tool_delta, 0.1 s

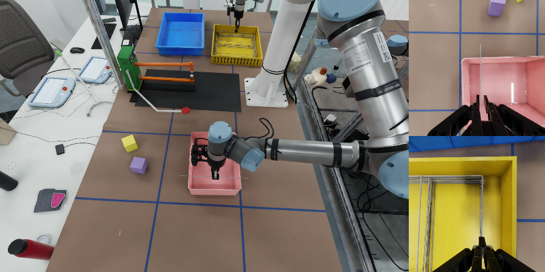R 294 946 1781, 0 100 -3, 7 3 100, 4. L 61 851 401, 0 100 0, 3 0 100, 16. Camera 1007, 2 82 58, 100 -2 0

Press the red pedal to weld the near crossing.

R499499515500500500498 L500500500500500500501
